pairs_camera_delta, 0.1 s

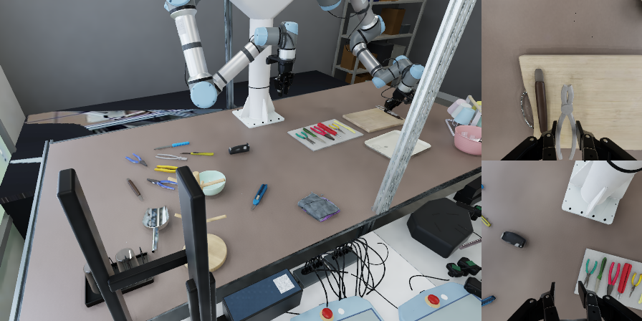R 216 -344 1399, 0 83 56, 72 -39 58, 44. L 962 -329 1786, -13 60 79, -92 22 -31, 35. Camera 789, 0 -83 -56

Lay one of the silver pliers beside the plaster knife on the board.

R: position x=-85 y=+71 z=-4 rotation rx=-0.1 ry=+17.4 rz=+11.7 grip=-1 | L: position x=+0 y=+0 z=+0 grip=-35
